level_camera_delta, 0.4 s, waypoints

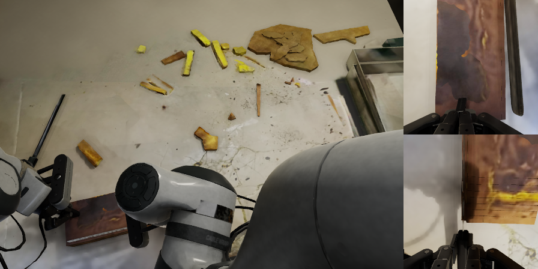R -47 707 110, 12 99 5, -27 -1 96, 17. L -338 714 111, 25 95 -17, 22 -22 -95, 0. Camera 772, 0 90 43, 100 0 0

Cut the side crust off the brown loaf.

R495509511499500500483 L498510497497500500500
